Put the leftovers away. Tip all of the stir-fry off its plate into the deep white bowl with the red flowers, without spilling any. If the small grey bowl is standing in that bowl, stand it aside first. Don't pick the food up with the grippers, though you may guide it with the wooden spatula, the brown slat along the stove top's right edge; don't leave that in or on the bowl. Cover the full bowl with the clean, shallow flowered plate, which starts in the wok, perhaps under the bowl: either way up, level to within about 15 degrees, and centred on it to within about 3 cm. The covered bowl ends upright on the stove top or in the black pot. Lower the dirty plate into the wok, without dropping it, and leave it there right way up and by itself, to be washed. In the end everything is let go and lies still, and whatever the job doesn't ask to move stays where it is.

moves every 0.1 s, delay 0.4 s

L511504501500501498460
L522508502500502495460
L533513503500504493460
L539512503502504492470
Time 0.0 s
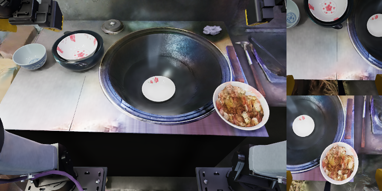C553 R570566346501587549600499500093 L434569350502589545600499497093

L542510503503504491480
L544507502504504490494
L544506503504504489500
L544507503503504489500
L544508503502504489500
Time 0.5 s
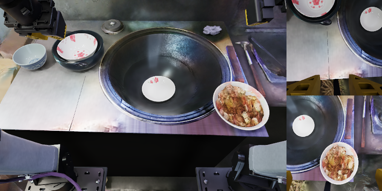C553 R570566346501587549600499500093 L445577350509592539599494490025

L545508503501504489500
L545508503501504488500
L545509504500504488500
L545512505499504489500
L546513505497504489500
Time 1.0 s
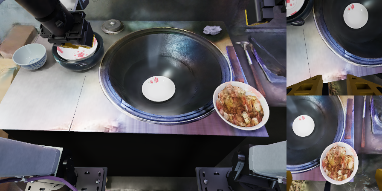C553 R570566346501587549600499500093 L461583350520591536597485483024

L547516505496504489500
L547516505496505489500
L547515504496505489500
L548514504495505490500
L548515503495505490500
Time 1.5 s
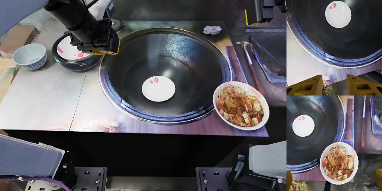C553 R570566346501587549600499500093 L477589350531590531594476476024

L548515502494505490500
L547515502494505490500
L547515502494506491500
L548514501493506491500
L549512502493506491500
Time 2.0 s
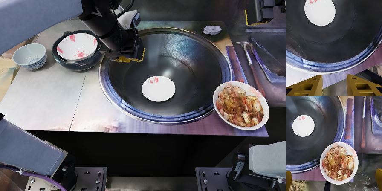C553 R570566346501587549600499500093 L494597350540589522590467471024

L550508503494506490500
L551504505495506490500
L552503505495506490500
L552504504494506490500
L551505503493506491500
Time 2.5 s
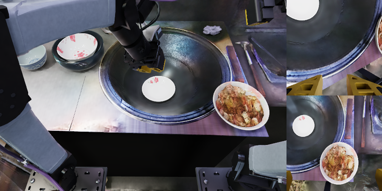C553 R570566346501587549600499500093 L509608349545589509586460469024

L550506502493507491500
L550506501492507492500
L550507500492507492500
L549508498491507493500
L546509496490506494500
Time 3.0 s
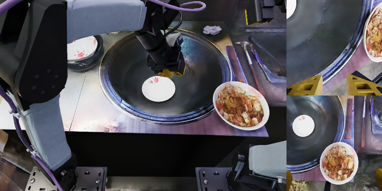C553 R570566346501587549600499500093 L525614350550587498581453466024

L534504496492505495500
L527505493492504497500
L522506492492504498500
L522507492492504499500
L519509490492504500500
